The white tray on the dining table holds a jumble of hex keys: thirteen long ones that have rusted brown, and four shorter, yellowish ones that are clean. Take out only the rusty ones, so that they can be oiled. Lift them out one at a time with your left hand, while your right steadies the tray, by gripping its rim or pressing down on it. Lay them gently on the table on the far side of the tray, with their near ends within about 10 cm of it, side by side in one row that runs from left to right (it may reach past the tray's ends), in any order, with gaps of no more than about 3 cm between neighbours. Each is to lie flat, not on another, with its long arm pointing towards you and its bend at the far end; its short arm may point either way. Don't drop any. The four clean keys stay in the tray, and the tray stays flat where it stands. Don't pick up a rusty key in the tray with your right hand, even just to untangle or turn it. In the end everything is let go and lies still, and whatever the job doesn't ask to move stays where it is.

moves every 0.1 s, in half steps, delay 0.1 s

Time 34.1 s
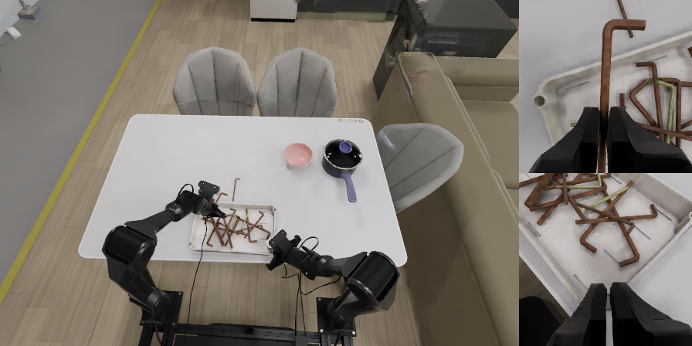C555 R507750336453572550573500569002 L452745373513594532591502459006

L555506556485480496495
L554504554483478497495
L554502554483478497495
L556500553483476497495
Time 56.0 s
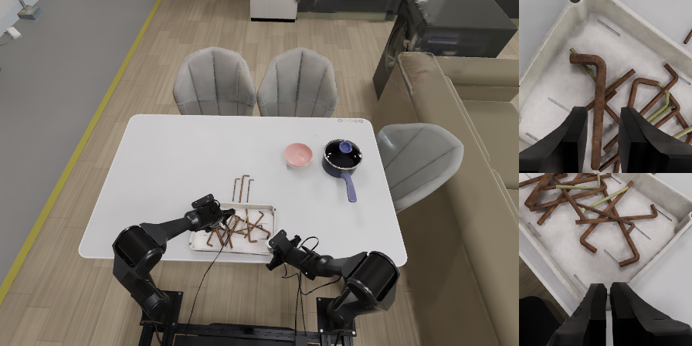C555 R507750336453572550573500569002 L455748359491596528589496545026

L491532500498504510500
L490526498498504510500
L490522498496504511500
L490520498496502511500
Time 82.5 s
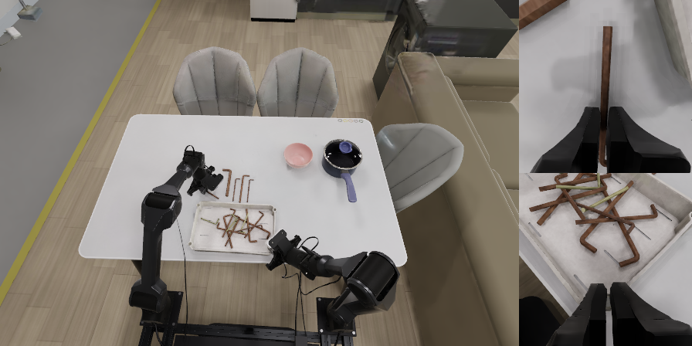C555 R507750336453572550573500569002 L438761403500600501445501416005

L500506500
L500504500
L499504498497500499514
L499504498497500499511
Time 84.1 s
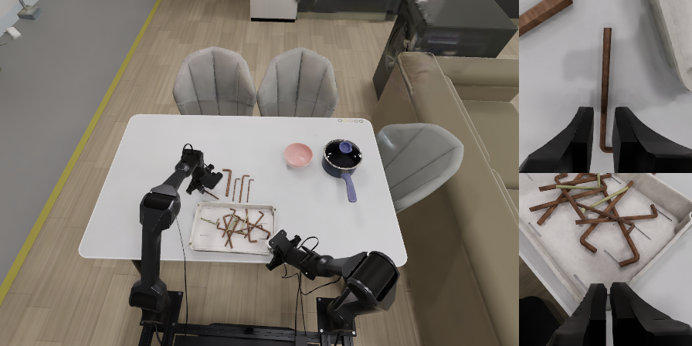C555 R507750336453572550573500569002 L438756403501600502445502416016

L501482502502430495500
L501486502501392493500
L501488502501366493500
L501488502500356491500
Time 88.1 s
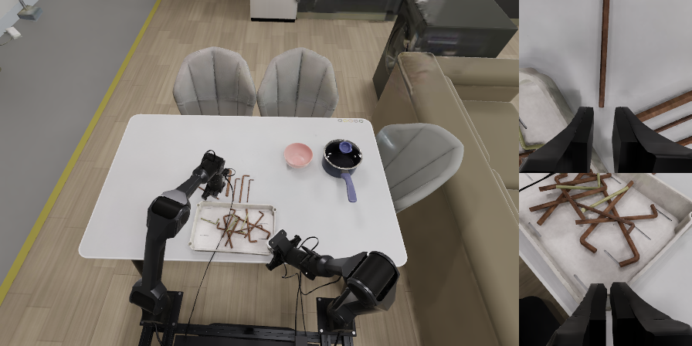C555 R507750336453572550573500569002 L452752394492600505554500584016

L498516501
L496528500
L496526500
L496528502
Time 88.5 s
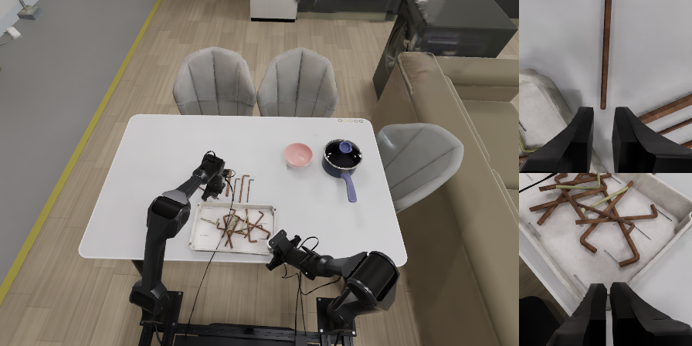C555 R507750336453572550573500569002 L452753394492600505555500584016

L494528501
L494528501
L494520501
L494518501
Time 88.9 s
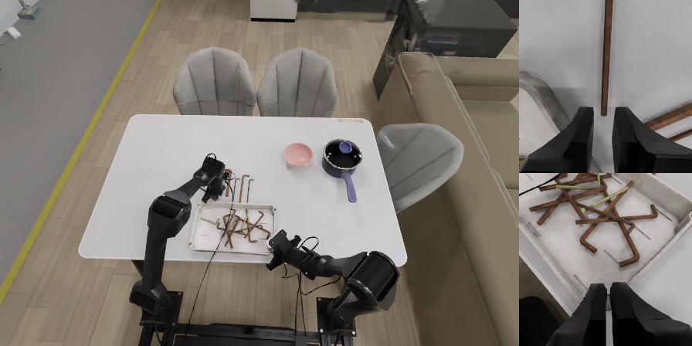C555 R507750336453572550573500569002 L452757394492600505555500584016

L494518501
L494520501
L494520501
L494518501
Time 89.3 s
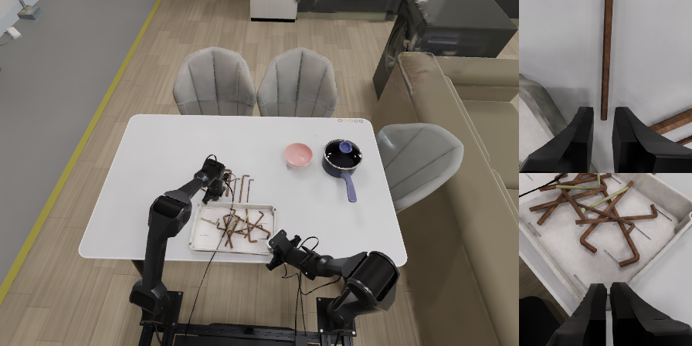C555 R507750336453572550573500569002 L452759394492600506555500583016

L493514499
L493510499
L493508499
L493508499
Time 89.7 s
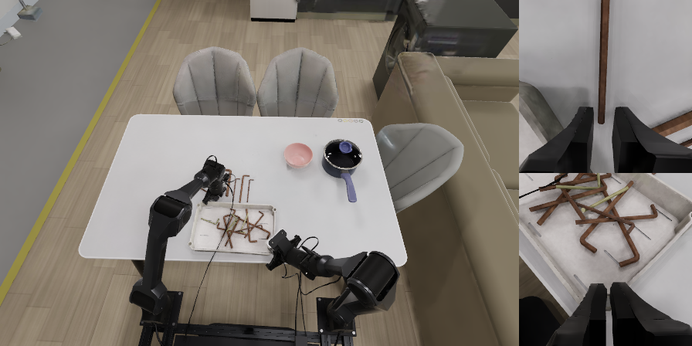C555 R507750336453572550573500569002 L452760394493600506555499583016

L495508498
L495506498
L496506497
L496504497
L498504496
L498504496
L499502498
L499502498
L498504496
L499502498
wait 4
L499502498499500503484
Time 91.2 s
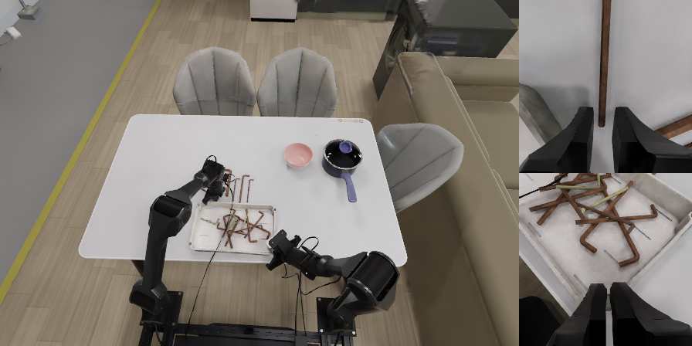C555 R507750336453572550573500569002 L452761394493600506555499584016

L499502498499500503484
L502502504
L503502505
L503502505
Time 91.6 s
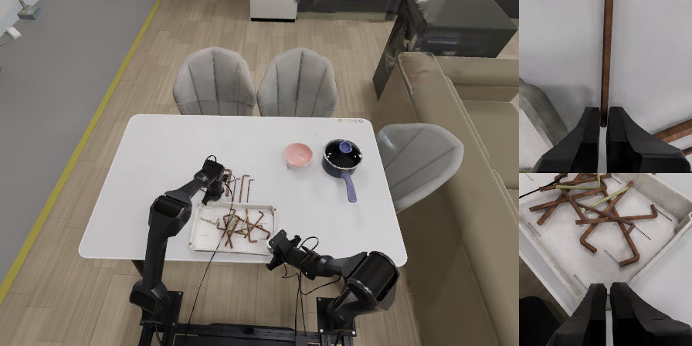C555 R507750336453572550573500569002 L451761394491600505554501584005

L503500505
L503500505
L503492505
L502484504
L502468504
L502454504
L503458505
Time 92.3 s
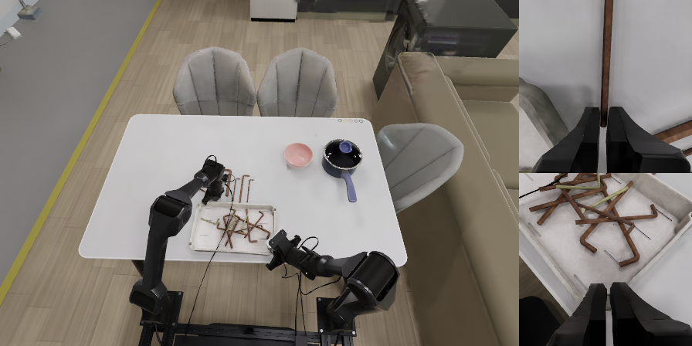C555 R507750336453572550573500569002 L451760393491600503554502584005

L505462506505502497496
L506466508507502497496
L506468508507504497496
L506468508507504497496
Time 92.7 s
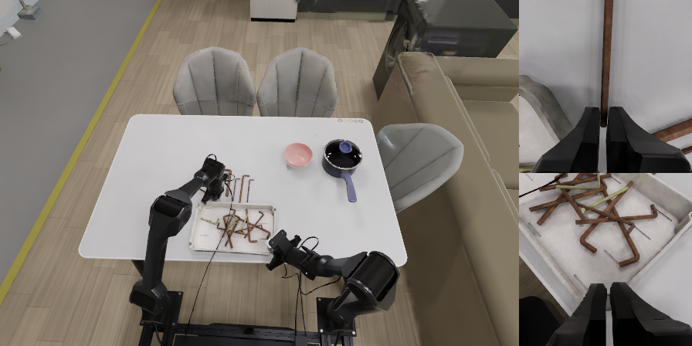C555 R507750336453572550573500569002 L450759393490599502554503584005

L506468508507502497496
L505474506505502497496
L504482505
L502492504
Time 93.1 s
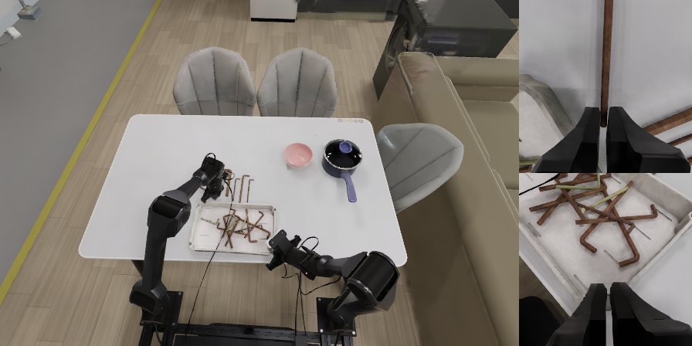C555 R507750336453572550573500569002 L451756394491599505554501584005

L501496502
hold
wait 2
L517474499501510497496
L534448497501520497496
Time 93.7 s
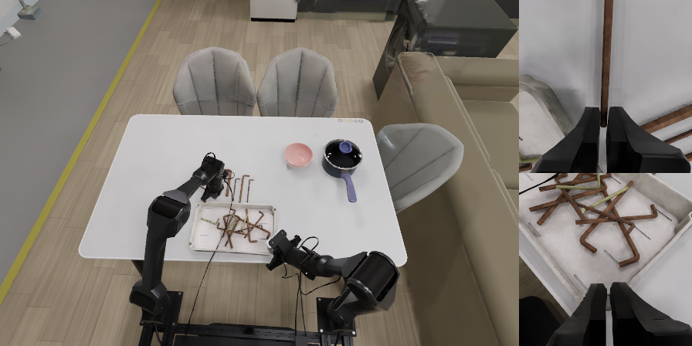C555 R507750336453572550573500569002 L451755394491599505555500583005

L551448496500534496496
L565460492501544493496
L570480489500550491496
L570492489500550491496
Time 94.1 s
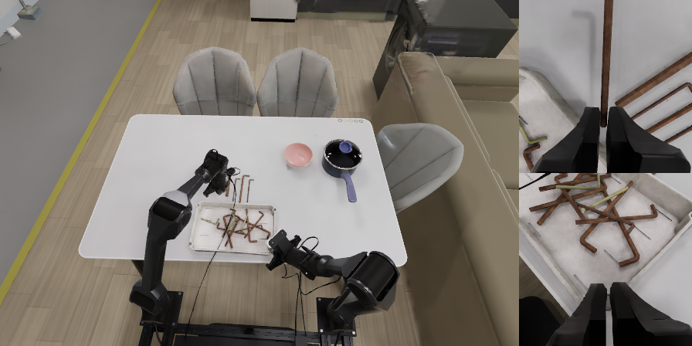C555 R507750336453572550573500569002 L458748394495600507570498572005

L571496491501550493496
L572502493501550493496
L574508492501550493496
L574512492501552493496
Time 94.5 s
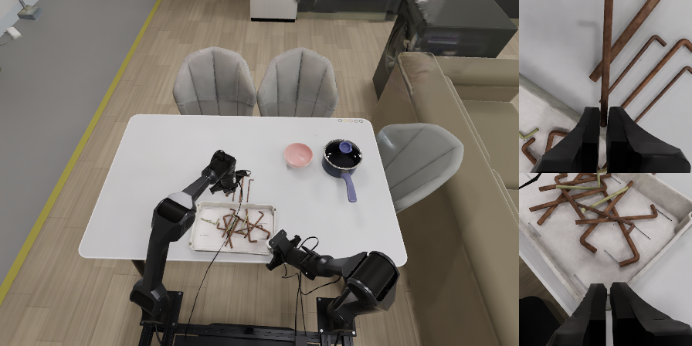C555 R507750336453572550573500569002 L469745393501600509587494549005

L574512492501550493496
L574510492504550494496
L574512492504550494496
L576514493506550493496
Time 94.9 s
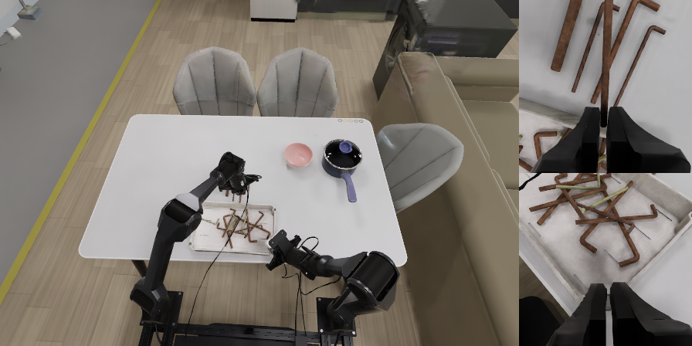C555 R507750336453572550573500569002 L479746392506599508597492523005

L568524495503542492496
L557530495503532492496
L547532498504522494496
L543528502504516494496
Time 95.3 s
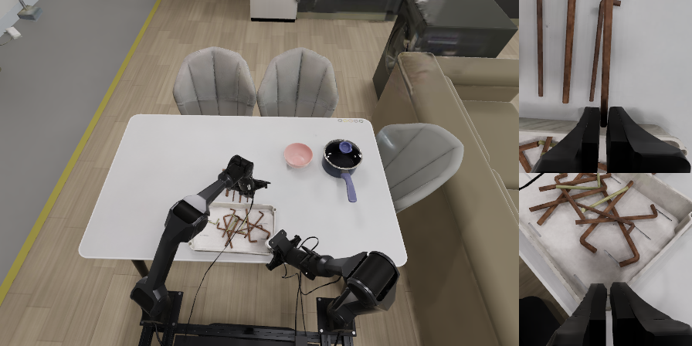C555 R507750336453572550573500569002 L488750390509599507600490500005

L536518505504510494496
L527516505503506492496
L520516506503502492496
L518518505503500492496
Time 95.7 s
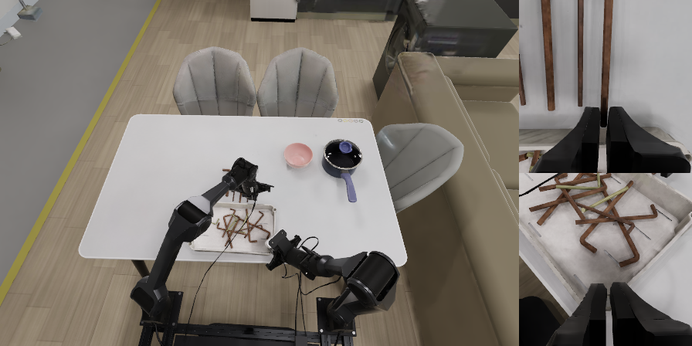C555 R507750336453572550573500569002 L490753390510599506599490494005

L515522504504500494496
L514524502
L514524502
L514518502
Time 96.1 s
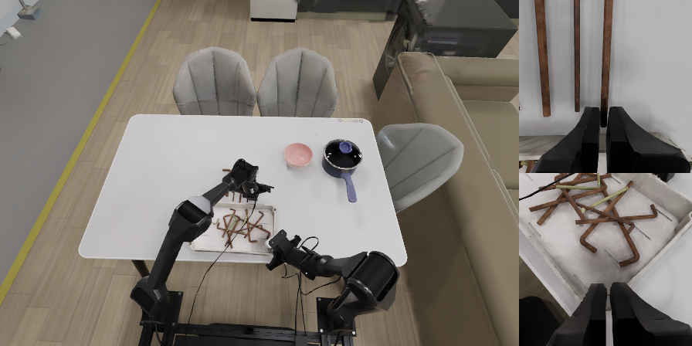C555 R507750336453572550573500569002 L491755390511599507599490494005

L513512500
L513508500
L513506500
L514506502
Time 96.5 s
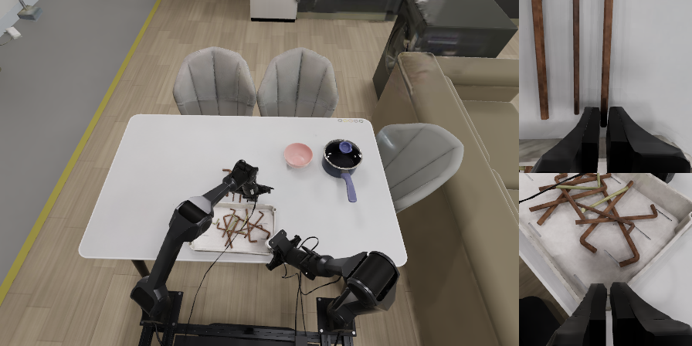C555 R507750336453572550573500569002 L491757390511599507599490494005

L514506502
L512504501
L508504498
L504502500
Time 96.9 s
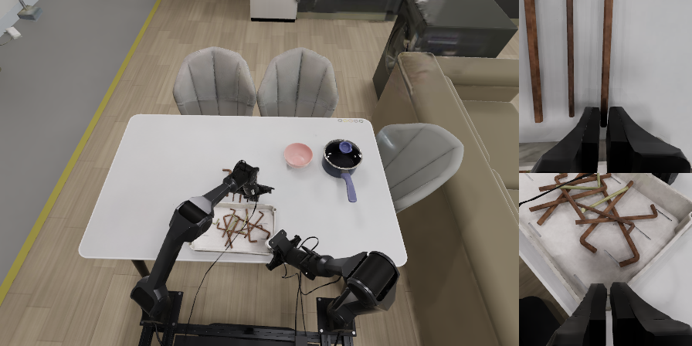C555 R507750336453572550573500569002 L492757390513599508599488494005

hold
hold
hold
hold
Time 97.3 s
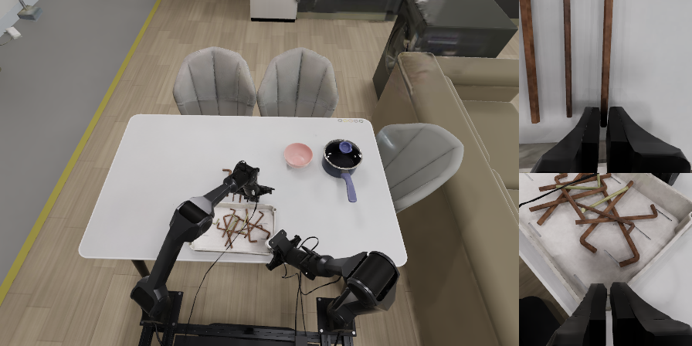C555 R507750336453572550573500569002 L492758390513599508599488494005

hold
L501504502
L502512504
L504516503
L504516503
L503512501502502499496
L503510501
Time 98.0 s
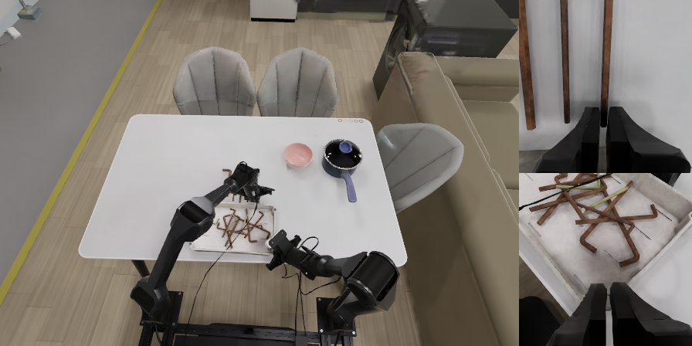C555 R507750336453572550573500569002 L493760391513599508599487494005

L502508499
L498506496
L498506496498500501514
L498506496498500501509
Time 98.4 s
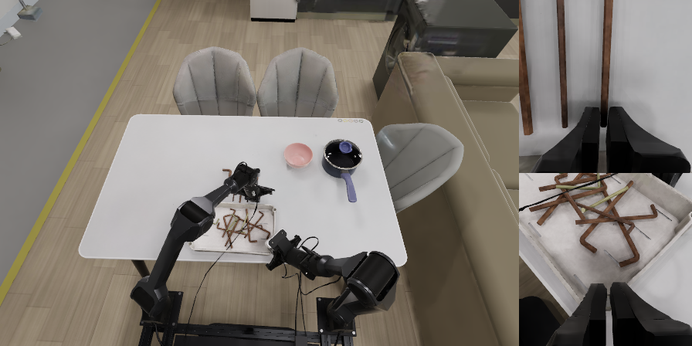C555 R507750336453572550573500569002 L493760391514599509599487493007

L497504495498500501505
L497504495
L497506495
L498504496
L498504496
L498504496
L498470496
L498438496
